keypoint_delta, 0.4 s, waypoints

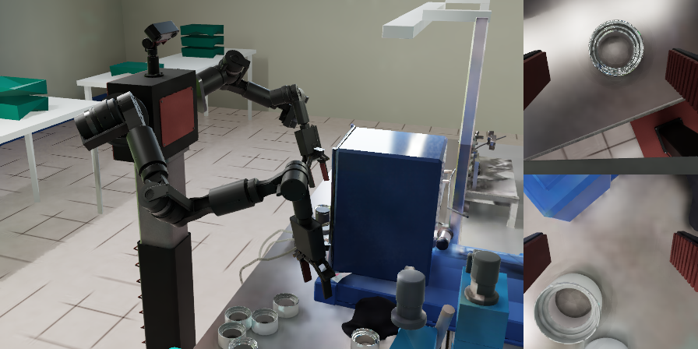R 152 810 1315, 19 98 10, 48 0 -87, 86. L 220 759 1976, 26 94 -22, -66 0 -75, 83. Camera 882, 0 34 94, 100 0 0

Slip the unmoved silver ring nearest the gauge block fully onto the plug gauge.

R418507511514502496476502479 L500500500497500497503500503
